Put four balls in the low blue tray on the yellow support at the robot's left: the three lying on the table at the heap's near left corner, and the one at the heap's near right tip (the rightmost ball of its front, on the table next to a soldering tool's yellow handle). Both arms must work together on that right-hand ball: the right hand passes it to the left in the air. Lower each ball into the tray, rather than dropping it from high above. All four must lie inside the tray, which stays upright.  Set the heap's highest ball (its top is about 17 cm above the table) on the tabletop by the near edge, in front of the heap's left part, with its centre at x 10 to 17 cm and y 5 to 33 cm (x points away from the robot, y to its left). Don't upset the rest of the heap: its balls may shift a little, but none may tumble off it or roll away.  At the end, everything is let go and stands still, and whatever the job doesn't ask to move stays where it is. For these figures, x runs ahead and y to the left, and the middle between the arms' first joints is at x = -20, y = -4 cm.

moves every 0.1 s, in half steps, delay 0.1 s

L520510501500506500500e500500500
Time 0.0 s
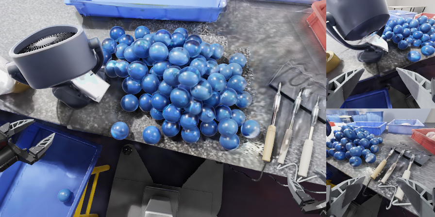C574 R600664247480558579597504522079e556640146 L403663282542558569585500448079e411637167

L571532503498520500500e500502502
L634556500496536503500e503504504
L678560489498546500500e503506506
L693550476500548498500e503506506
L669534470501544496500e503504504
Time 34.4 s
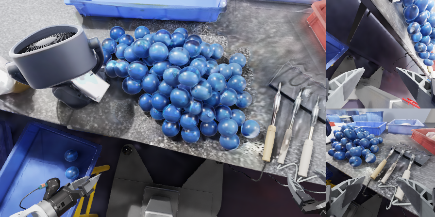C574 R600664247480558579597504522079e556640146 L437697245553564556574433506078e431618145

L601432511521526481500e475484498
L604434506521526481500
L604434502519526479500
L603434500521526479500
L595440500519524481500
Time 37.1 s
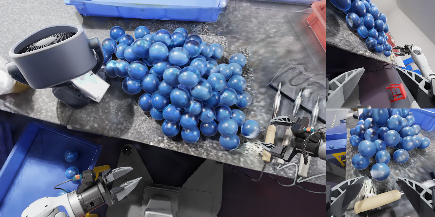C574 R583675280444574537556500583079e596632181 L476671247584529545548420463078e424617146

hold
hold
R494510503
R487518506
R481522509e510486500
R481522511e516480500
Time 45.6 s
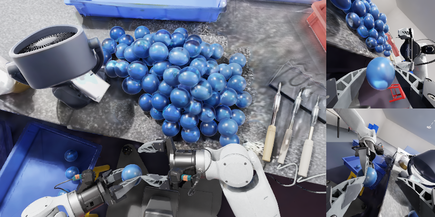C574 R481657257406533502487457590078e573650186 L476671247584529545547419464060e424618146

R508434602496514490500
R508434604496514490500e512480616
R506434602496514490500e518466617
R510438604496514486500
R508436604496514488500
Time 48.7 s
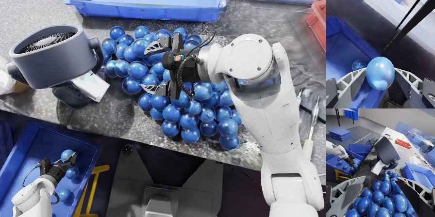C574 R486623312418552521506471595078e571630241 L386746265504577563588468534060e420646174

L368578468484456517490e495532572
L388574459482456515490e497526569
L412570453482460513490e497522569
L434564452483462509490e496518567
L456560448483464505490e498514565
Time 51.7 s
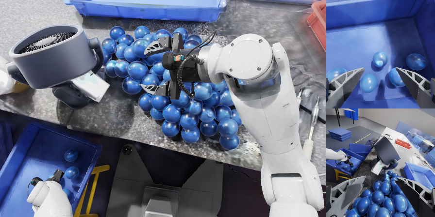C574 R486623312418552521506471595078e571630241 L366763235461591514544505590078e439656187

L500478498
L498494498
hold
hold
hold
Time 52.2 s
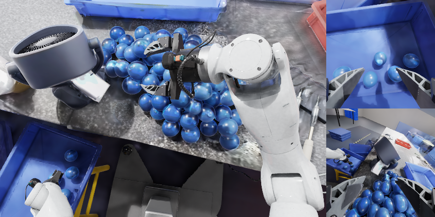C574 R486623312418552521506471595078e572629241 L367758235460591514544505590078e444655183

hold
R511516504495500495500e509490503
R539554514485500482500e528466510
R588592533473504468500e551436514
R643604547466514463500e565414512
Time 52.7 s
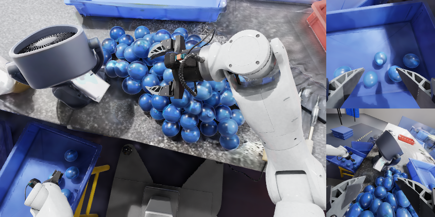C574 R490630313422560516503478597078e575625242 L367758235460591514544505590078e444654183

R682590551466524463500e567410504
R685564542471526470500e556420495
R632532528483520482500e536446495
R561510515495510491500e516476498
R515500504
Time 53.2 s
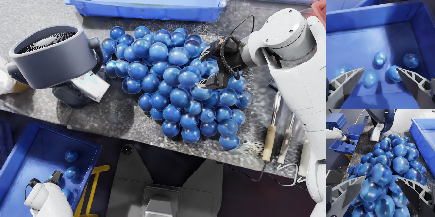C574 R526647322440579510516499599078e587608242 L367758234460591514544505590078e444654183

hold
hold
hold
R494510501
R488518502
R484526502
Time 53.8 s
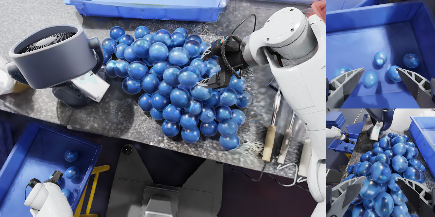C574 R526647322441580511516499599078e587608243 L367758234460591514544505590078e444654183

R484526502
R484526500e500494502
R484526500e502490502
R492524503
R488522504
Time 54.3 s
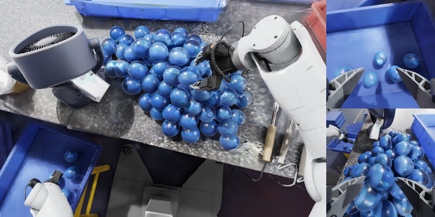C574 R522653323441580510516499599078e586608243 L367758234460591514544505590078e444654183

R482522503
R484526500
R484526502
R484526502
R490516500498502500480
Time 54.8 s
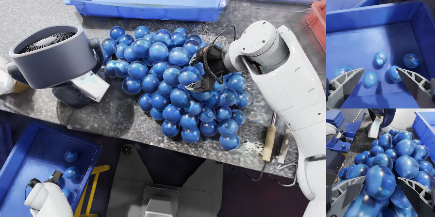C574 R518659324441580511516499599078e584610244 L367758234460591514544505590078e444654183

R498508498498502500480e502494500
R500502498500500500488e504492499
R500502498500498500490
R500502498500500500490
R500502498498500500490
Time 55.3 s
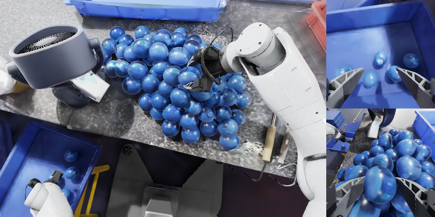C574 R517660324441580511517499599069e584610245 L367758234460591514544505590078e444654183

R497476496
R495450497
R471428484503500506490
R449418471506500513490
R429424456507500517490
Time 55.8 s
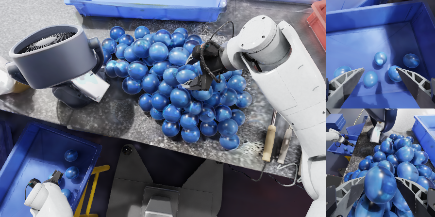C574 R513650321439578510517501599069e585608244 L367758234460591514544505590078e444654183

R420432452505500519490
R415436444505498519490
R415434446505500519490
R417434446503500520490
R417436446503498522490e492518499
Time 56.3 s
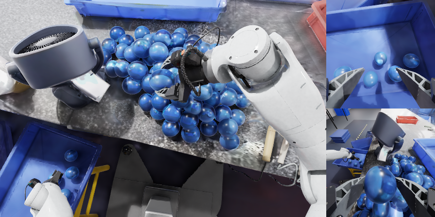C574 R493634308427567513518500598069e586612242 L367758234460591514544505590078e444654183

R450462467504498514490e498506500
R486488490
hold
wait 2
R485528508500502498490e488510504
R446600518495508495490e457542511
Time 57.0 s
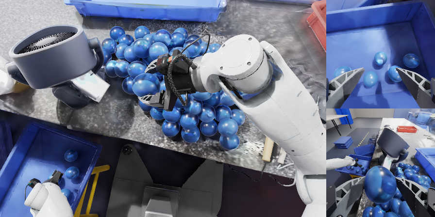C574 R484628303422561514518500598069e583616241 L367758234460591514544505590078e444654183

R392686511491510491490e417580511
R351740476490508487490e387604499
R336738436492504487490e374602485
R349688414496500490490e387584473
R398614429499498494490e424552477
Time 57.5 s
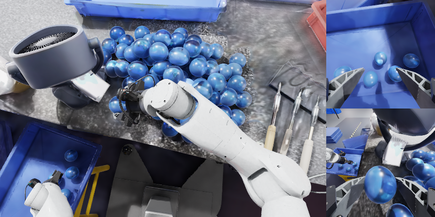C574 R456675301431570519527499596068e563633242 L367758234460591514544505590078e444654183

R452544463e466522489
R489508494
hold
hold
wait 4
R498498500500500500514
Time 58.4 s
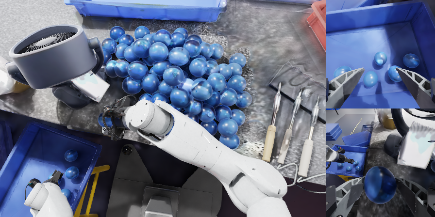C574 R446685295432571518526499597068e555639239 L367758234460591514544505590078e444654183

R498498500500500500511
R500500500500500500508
hold
R523478494
R545456489
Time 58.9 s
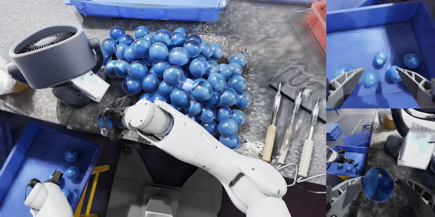C574 R447684294432571518526500597078e556638239 L367758234460591514544505590078e444654183

R561438487
R566430484e573470499
R567428486e573464499
R567432490
R539460492
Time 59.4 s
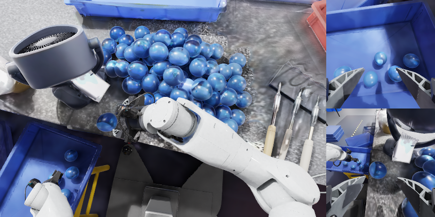C574 R462669290432571518526500597078e570634238 L367758234460591514544505590078e444654183

R514486498
R501500496
hold
hold
hold
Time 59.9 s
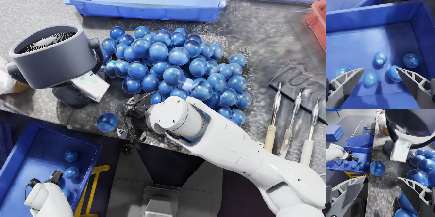C574 R465665290432571519526499597078e574632237 L367758234460591514544505590078e444654183

hold
hold
hold
hold
hold
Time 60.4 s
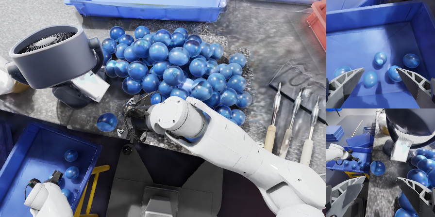C574 R465665290432571519526499597078e574632237 L367758234460591514544505590078e444654183

hold
hold
hold
hold
hold
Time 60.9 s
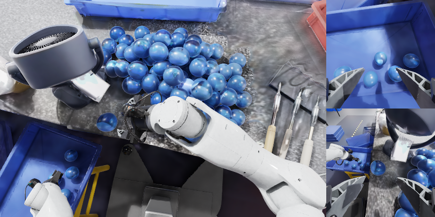C574 R465665290432571519526499597078e574632237 L367758234460591514544505590078e444654183

done
